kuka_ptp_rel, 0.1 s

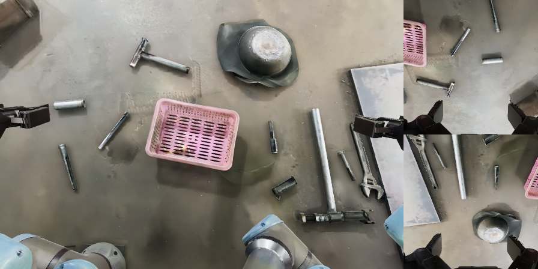R joints 44 -126 111 -95 -71 -41, 374 -372 411, 47 0 -89, 1 100 0, 88. L joints 71 -126 112 -104 -81 -16, 381 356 420, 49 0 -87, 0 100 0, 88. Camera 196 -7 973, 24 0 -97, 2 -100 0

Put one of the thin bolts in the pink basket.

R: PTP_REL {A1 0.11, A2 1.19, A3 0.61, A4 -1.19, A5 -0.82, A6 -0.73}
